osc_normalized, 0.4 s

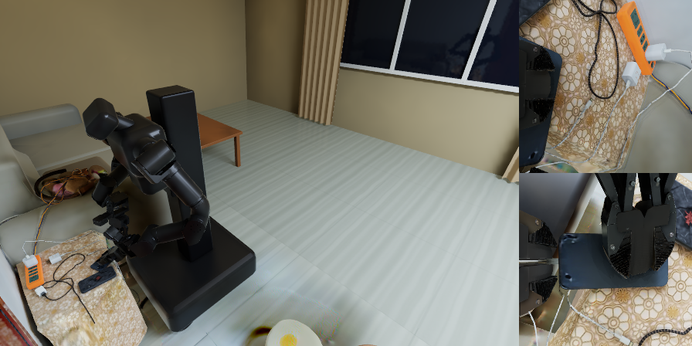R 155 -96 17, 24 11 -97, 42 -91 0, 7. L 259 -53 23, 51 -68 -53, -80 -60 -1, 0. Camera 359 1141 1065, -60 -61 -52, -72 70 0

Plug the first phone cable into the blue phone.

[-0.050, -0.027, 0.000, -0.001, 0.004, 0.001, 1.00, 0.000, -0.002, 0.000, -0.009, 0.005, -0.001, 1.00]
